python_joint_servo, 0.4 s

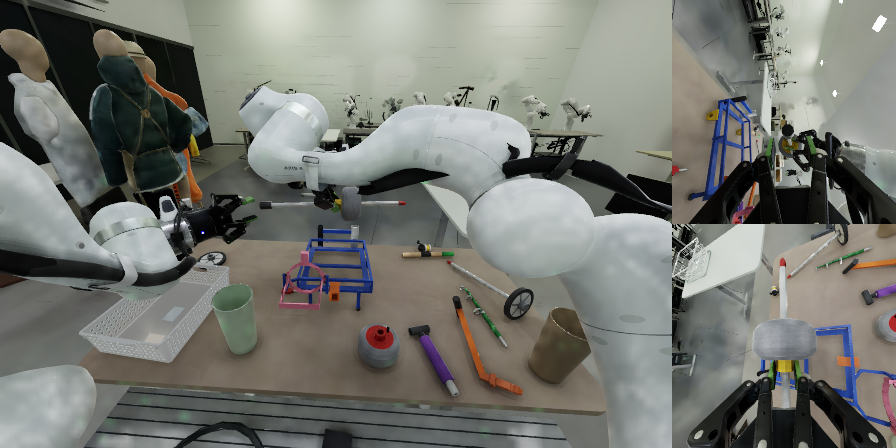R joints 30 40 39 -55 -59 74 147, 560 10 284, 36 -48 -80, -92 -7 -38, 28. L joints 25 -31 -30 -159 -137 117 47, 512 238 281, 76 -65 2, -1 2 100, 50. Camera -102 -27 571, 88 4 -47, 6 -100 1
right.servo_j([0.524, 0.691, 0.677, -0.951, -1.024, 1.296, 2.574])
right.gripper.move(0.028)
left.servo_j([0.433, -0.536, -0.520, -2.772, -2.398, 2.034, 0.825])
left.gripper.move(0.050)

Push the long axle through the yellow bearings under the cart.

right.gripper.move(0.000)
left.servo_j([0.435, -0.430, -0.575, -2.675, -2.455, 2.091, 0.884])
